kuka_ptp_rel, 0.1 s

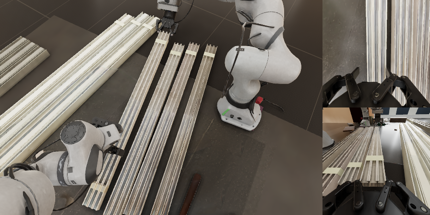R joints 108 -79 -115 -73 -24 87 -119, 552 -628 66, -23 75 -62, 96 29 -1, 64. L joints -12 16 -30 -142 13 162 19, 350 85 61, 3 -13 -99, -96 -28 0, 88. Camera 39 135 886, 27 -38 -88, -82 -57 0

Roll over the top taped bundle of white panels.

R: PTP_REL {A1 0.03, A2 -0.01, A3 -0.04, A4 0.07, A5 0.03, A6 -0.04, A7 -0.04}
R: GRIP(24.3)
L: GRIP(87.9)
